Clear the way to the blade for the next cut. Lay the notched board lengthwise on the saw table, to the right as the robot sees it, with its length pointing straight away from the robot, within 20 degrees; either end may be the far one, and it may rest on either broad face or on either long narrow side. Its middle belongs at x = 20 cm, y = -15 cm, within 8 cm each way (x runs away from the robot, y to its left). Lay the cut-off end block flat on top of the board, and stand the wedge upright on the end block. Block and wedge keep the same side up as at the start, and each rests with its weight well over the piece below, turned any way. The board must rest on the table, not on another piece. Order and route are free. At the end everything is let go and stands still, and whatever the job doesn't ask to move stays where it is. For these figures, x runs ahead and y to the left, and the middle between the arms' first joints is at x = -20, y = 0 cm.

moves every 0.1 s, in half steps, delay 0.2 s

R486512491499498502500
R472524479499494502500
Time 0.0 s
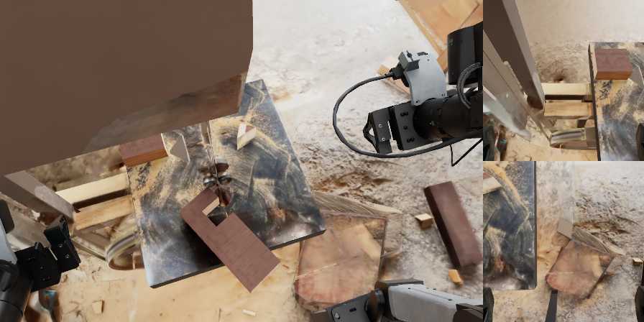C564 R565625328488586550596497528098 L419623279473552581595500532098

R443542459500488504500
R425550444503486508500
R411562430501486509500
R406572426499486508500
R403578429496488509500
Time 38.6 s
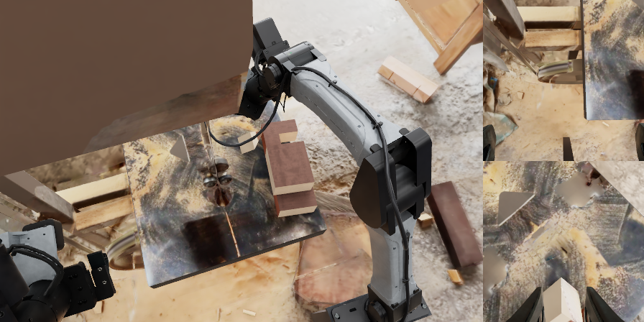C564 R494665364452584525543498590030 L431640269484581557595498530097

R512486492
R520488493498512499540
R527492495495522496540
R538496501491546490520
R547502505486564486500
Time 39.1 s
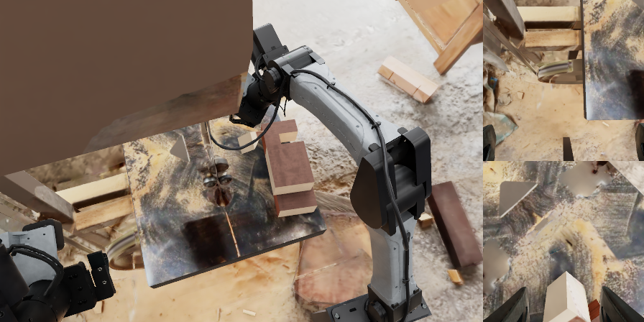C564 R495668363453585524545500589059 L431640269484581557595498530097

R554508503480582486500
R554510503478592485500
R544510504475596488500
R531508508476600491500
R518516509476600495500
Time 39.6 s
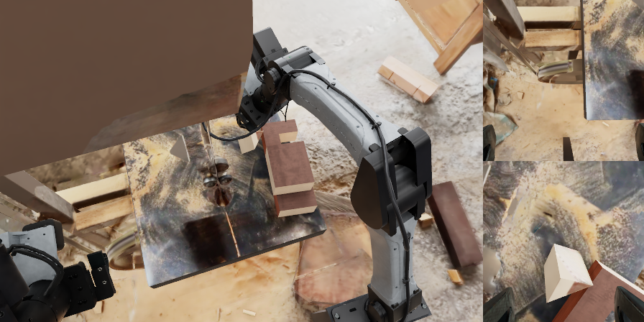C564 R505671363473593526577505563070 L431640269484581557595498530097

R514528503474602496500
R500526496476602502500
R489520489477602504500
R479516481483592506500
R475516482486582508500
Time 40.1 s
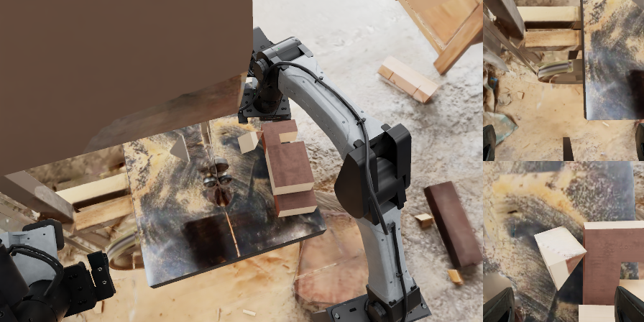C564 R511675362491598518600508506070 L431640269484581557595498530097

R478524483489562507500
R484532485490546503500
R492532488491530501500
R496532488492516499500
R499526491493508497500
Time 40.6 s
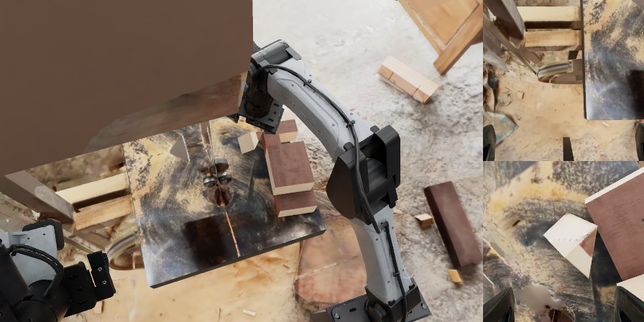C564 R508676358493599515593511465070 L431640269484581557595498530097

R499524491494504498500
R499522491494502498500
R499522491495500496500
R498516493
R498514495
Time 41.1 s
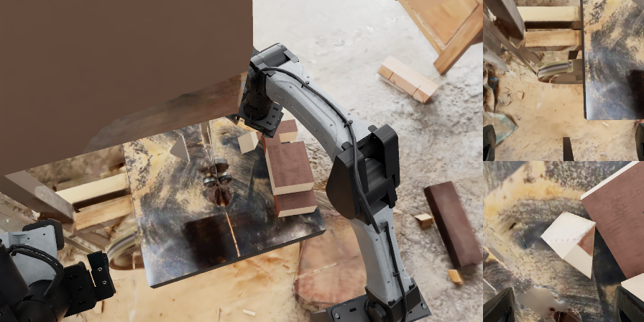C564 R508678357494599514591511459070 L431640269484581557595498530098

R501510496
R503506499
hold
hold
hold
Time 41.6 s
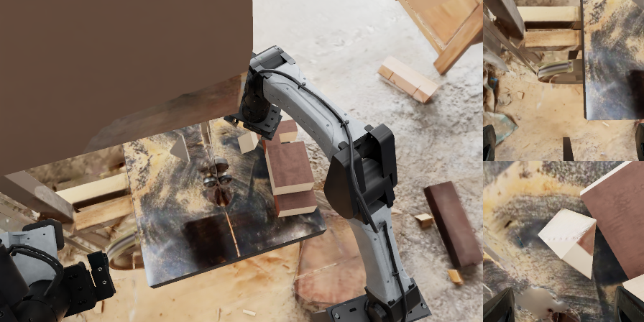C564 R508680356495599512591510459070 L431640269484581557595498530098

R501506503499502497500
R500512504499506497500
R500514506501508496500
R499508508503510497500
R498506510506510496500
R500512513506510496500
R502510511504508495500
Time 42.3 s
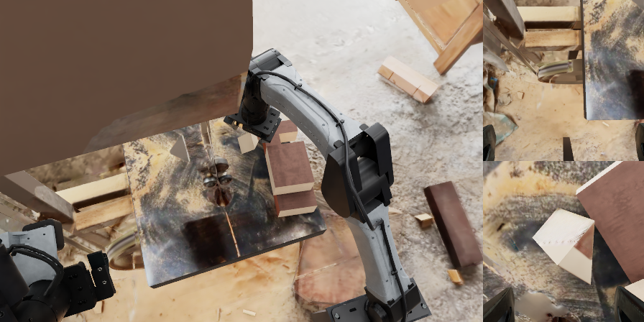C564 R508683356497599510590507456070 L431640269484581557595498530098

R503510510504508495500
R502510511504508495500
R502510511506510496500
R500506513506508496500
R500506511506508496500
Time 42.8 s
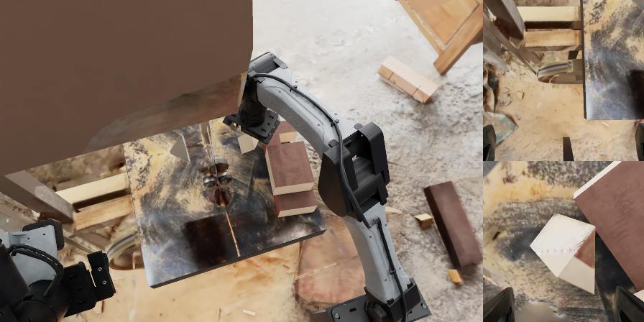C564 R508686357499599511588506452070 L431640269484581557595498530098

R500510511507508494500
R501510513507510494500
R501512513507510494500
R501514513507510494500
R501510513506510496500
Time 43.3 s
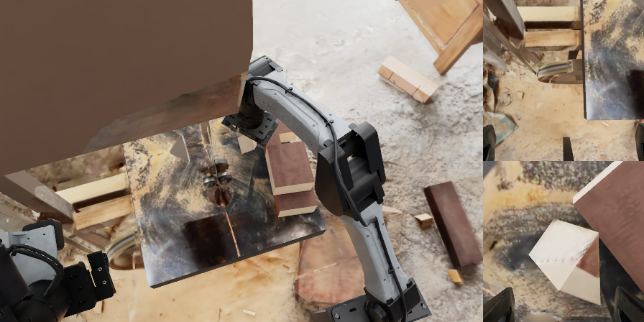C564 R507689357502599511585504448070 L431640269484581557595498530098

R501508513506510496500
R501508513506510496500
R500506513508508497500
R499500515508506497500
R500496511508504497500
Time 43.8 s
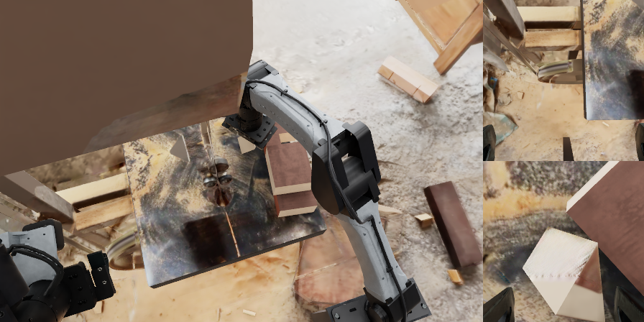C564 R508692358505599511582502444070 L431640269484581557595498530098

R503496510506504496500
R503494510505502498500
R501494509505502498500
R501494509
R501494509
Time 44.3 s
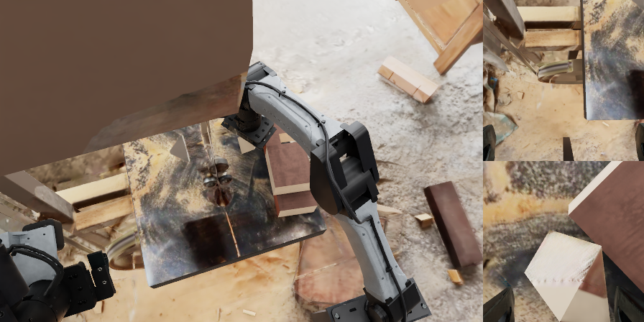C564 R508693358506599512581502442070 L431640269484581557595498530098

R499494508
R497492507
R495492507
R496492505
R497496501
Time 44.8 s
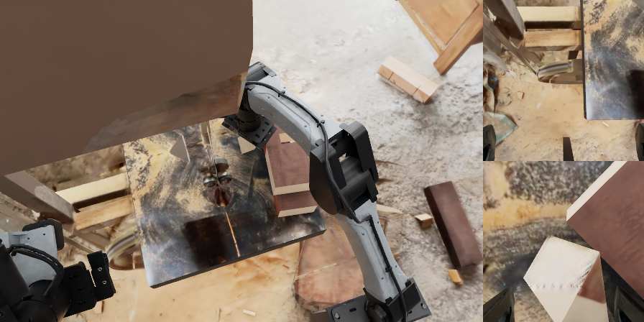C564 R508693359508599514581502441070 L431640269484581557595498530098

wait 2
R492490505503498503500
R484480513507494505500
R482478514509492505500
R483482511507490505500
R484488509507488505500
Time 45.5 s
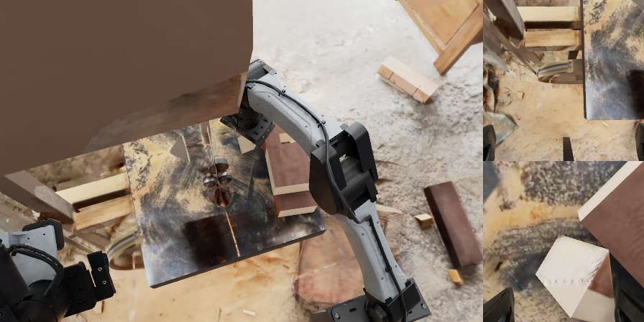C564 R506690360506598516581505442070 L431640269484581557595498530098

R481484512507486505500
R481482510507486503500
R481482510507484503500
R483492504506484502500
R485496505506484502500
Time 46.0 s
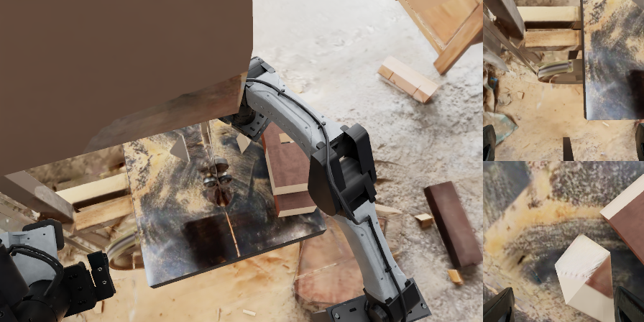C564 R503688362502598521583510446070 L431640269484581557595498530098

R491500501504488501500
R497506497501490498500
R500506494499492497500
R503506493497492497500
R505506493497494497500
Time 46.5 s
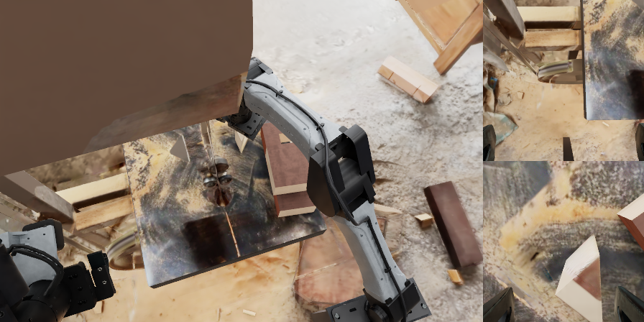C564 R500687364500597524586513450070 L431640269484581557595498530098

R504506495499494497500
R504506495499494497500
R505506493497494497500
R505506493
R504506495
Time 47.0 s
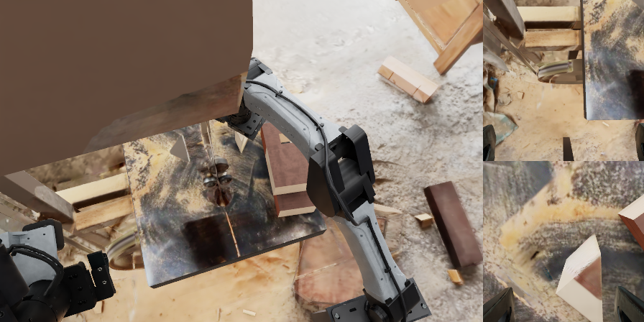C564 R500687364500597524587513452070 L431640269484581557595498530098

R504506495
R504506495
R504506495
R501502496
hold
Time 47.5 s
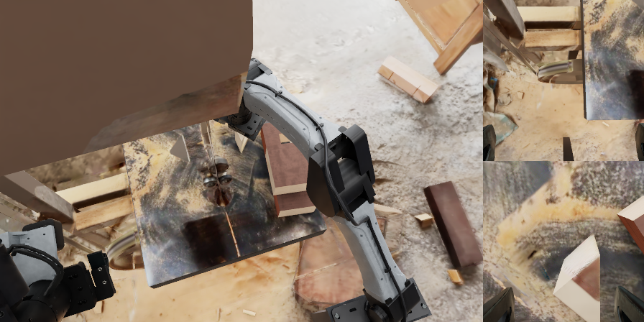C564 R501688363500597524588511453070 L431640269484581557595498530098

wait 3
R500508500498498499500
R502518501498498495500
R504530501495494492500
R504542501493492489500
R502540507495492490500
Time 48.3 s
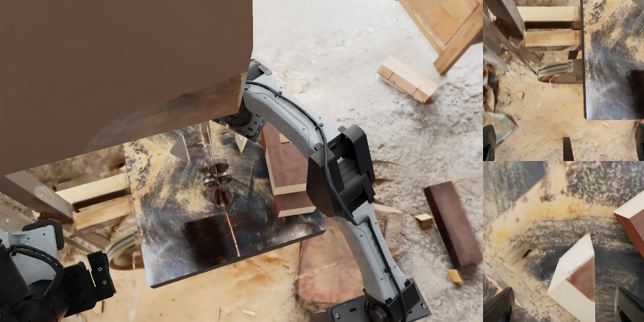C564 R501689362502598522588509454070 L431640269484581557595498530098

R500530511497492490500
R499516515500492494500
R496510516502494494500
R497504514503496497500
R494498515506498500500
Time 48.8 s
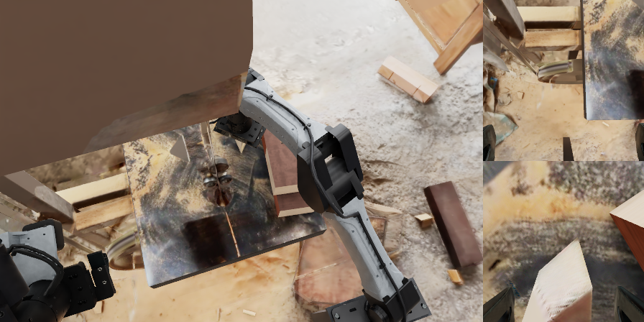C564 R503698361508599515590499457070 L431640269484581557595498530098

R495494513506498500500
R496494511
R496494511
R496494511
R495496509
R495498507
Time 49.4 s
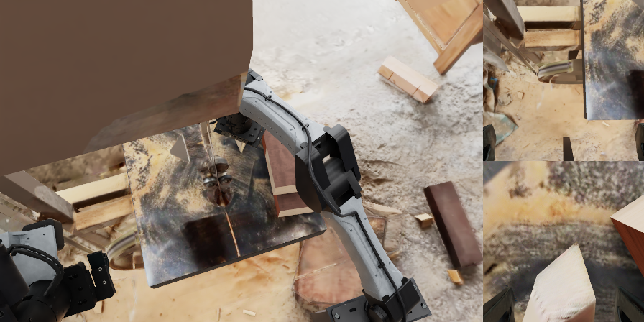C564 R503698362509598515591498458070 L431640269484581557595498530098

R496498505
R496500505
hold
hold
hold
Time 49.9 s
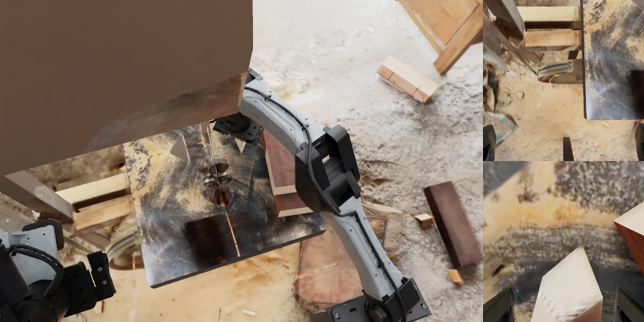C564 R502698363509598517591499459070 L431640269484581557595498530098

hold
hold
R500500500500500500460
R500500500500500500460
R500500500500500500467
R500500500500500500485
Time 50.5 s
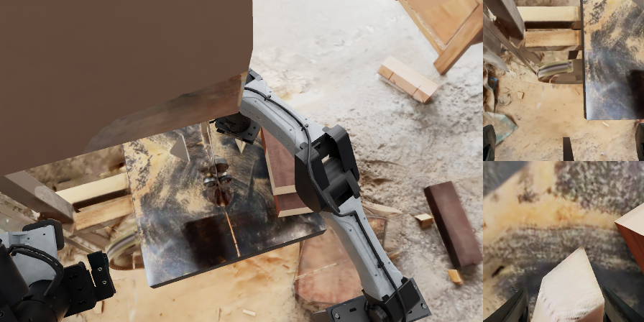C564 R502698363509598517591499459041 L431640269484581557595498530098

R500500500500500500486
R500500500500500500486
hold
R495452509510500508490
R487406517520500516490
R492390522520496516490
R502380522518492513490
R518372537518476513490
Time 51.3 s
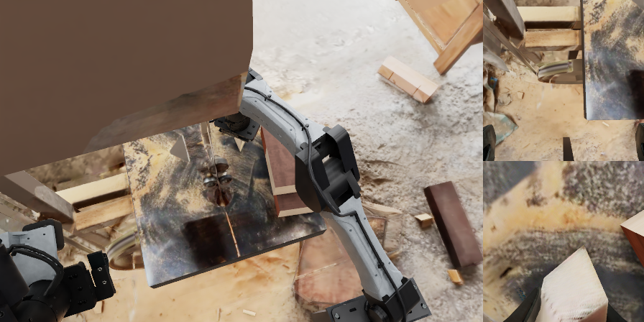C564 R501696364507598519591502459032 L431640269484581557595498530098

R535372548518464513490
R551362524515452512490
R563352496512446509490
R569352441506440502490
R570368398499438497490
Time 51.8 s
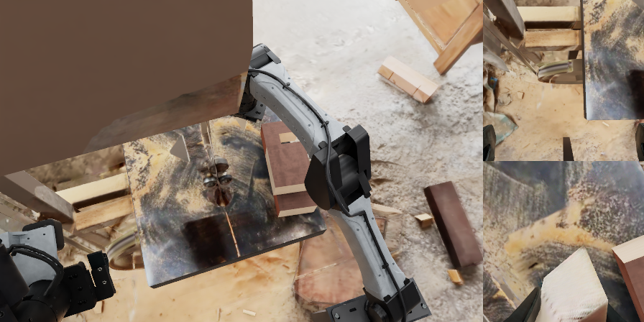C564 R504680371498596528597509476032 L431640269484581557595498530098

R579410370493442491490
R585446359492448488490
R584492367488456487490
R572522382487462489490
R552538413490472492490
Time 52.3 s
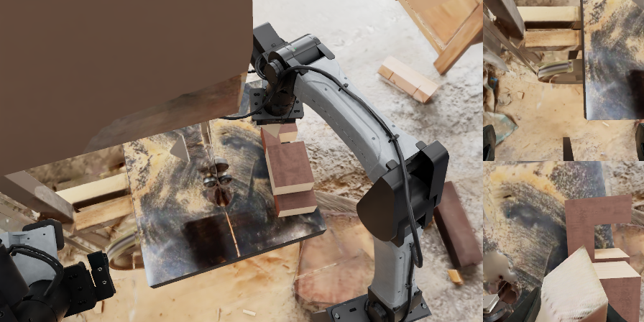C564 R518661351496597525599502511032 L431640269484581557595498530098

R540540434491480495490
R524530458496488500490
R517522472497494503490
R512518481
R512516481
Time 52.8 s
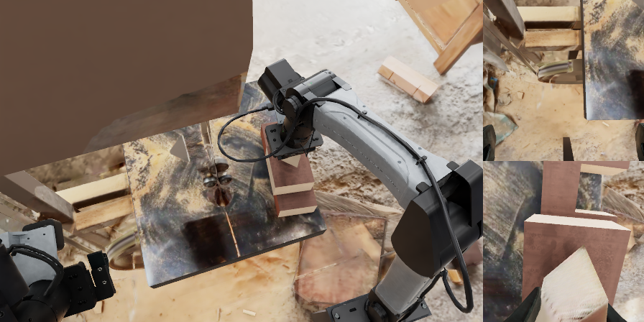C564 R526670338499598519596496526032 L431640269484581557595498530098

R512506481
R512502481
R511502483
R511502483
R511502483
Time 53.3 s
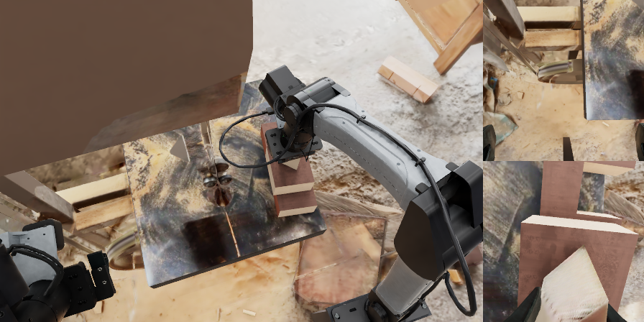C564 R526673338498598520596496527032 L431640269484581557595498530098

R511502483
R509502482
R505500487
R504500491
R502500494
R502500494
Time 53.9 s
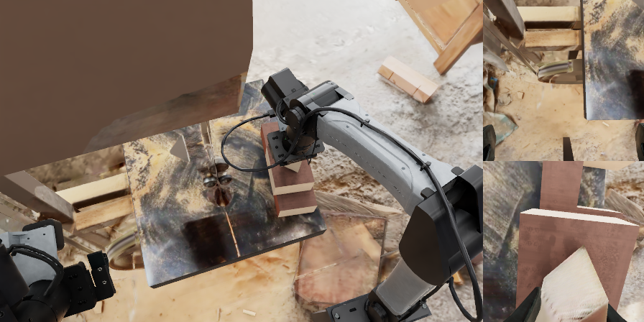C564 R527673337497598520596497527032 L431640269484581557595498530098

R501500498
hold
hold
hold
R500500500500500500540
R502500501500500500540
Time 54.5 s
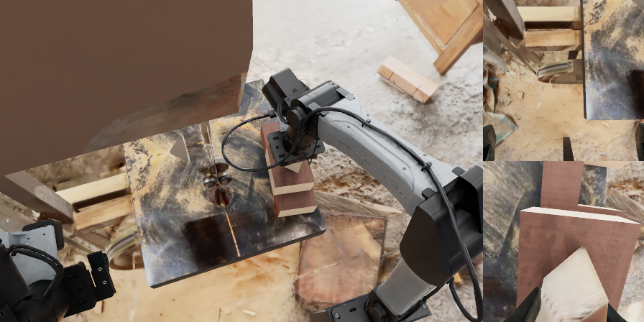C564 R527673336497598519596498527032 L431640269484581557595498530098

R501500503502500501530
R500498504503500499507
R500496504
R500496506
R498496506
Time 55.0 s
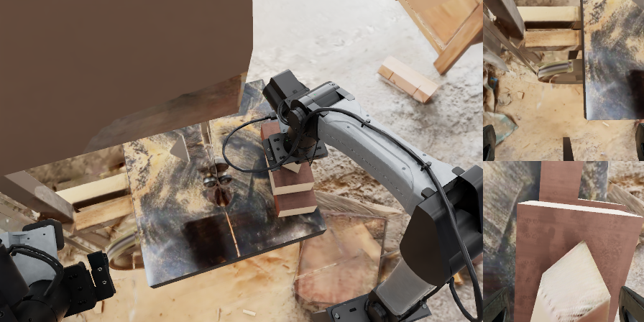C564 R527673335497598517596498527076 L431640269484581557595498530098

R498496506
R494460511507500503500
R490422515512500507500
R490404515512500507500
R491404512512500507500
R499424497509500505500
R504440491507500503500
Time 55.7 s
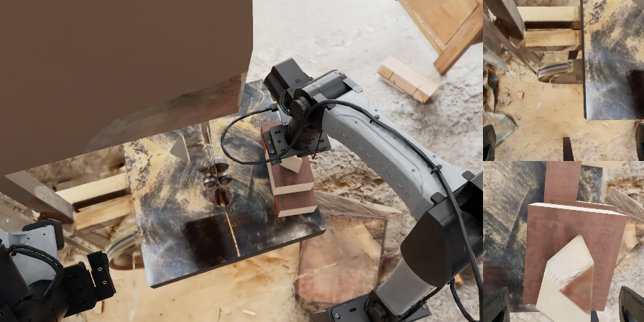C564 R527664336496598519596499527076 L431640269484581557595498530098

R514464473502500501500
R521480461499500497500
R524486453
R527492450
R518498468
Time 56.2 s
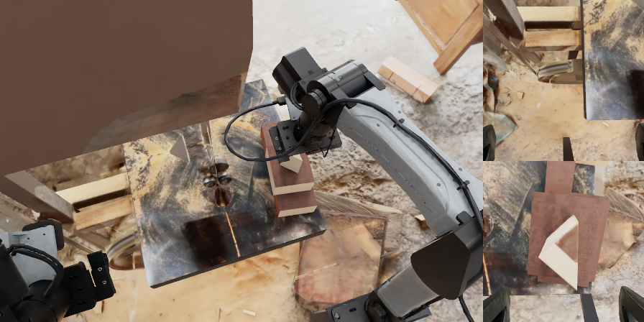C564 R530656331495598520596499527076 L431640269484581557595498530098

R511500483
R505506491
R505508493
R505508493
R503506493
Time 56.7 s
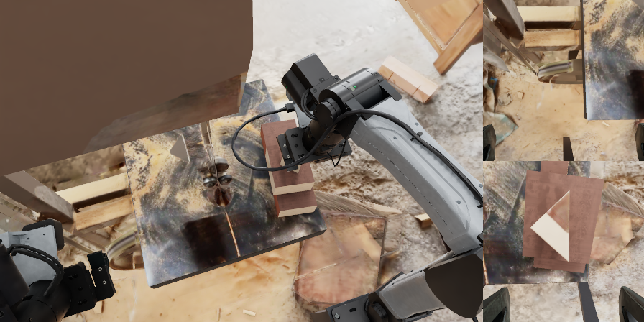C564 R532654327495598520596499527076 L431640269484581557595498530098

R504504495
hold
hold
hold
hold
hold
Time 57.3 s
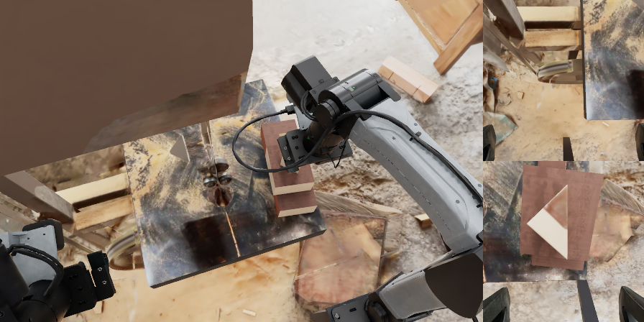C564 R533655327496598519596498527076 L431640269484581557595498530098

hold
hold
hold
hold
hold
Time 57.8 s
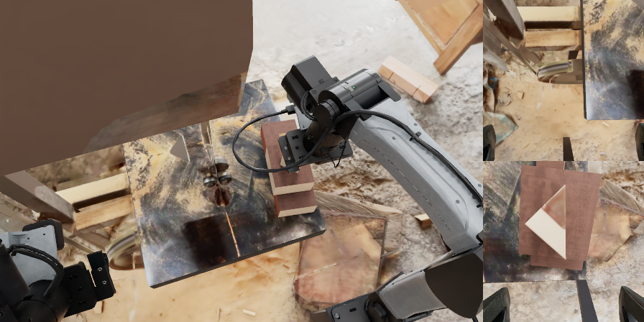C564 R533655327497598519596498527076 L431640269484581557595498530098

hold
hold
hold
hold
hold
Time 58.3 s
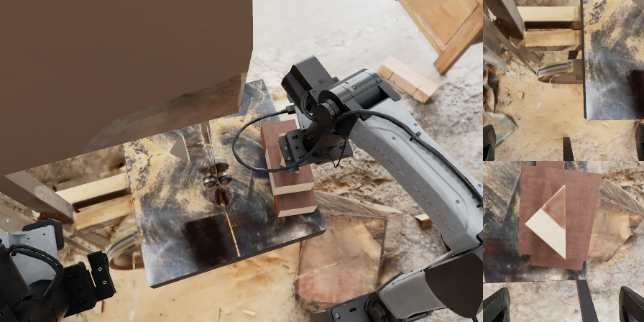C564 R533655327497598519596498527076 L431640269484581557595498530098

hold
hold
hold
hold
hold
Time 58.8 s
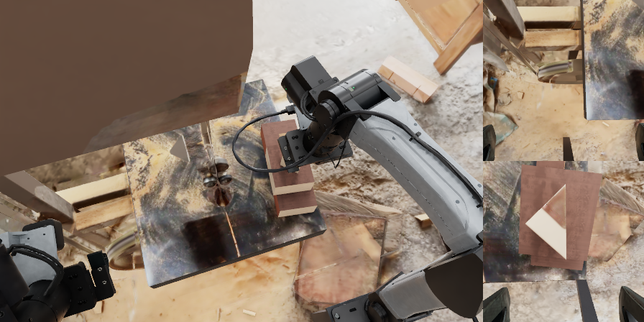C564 R533655327497598519596498527076 L431640269484581557595498530098

done
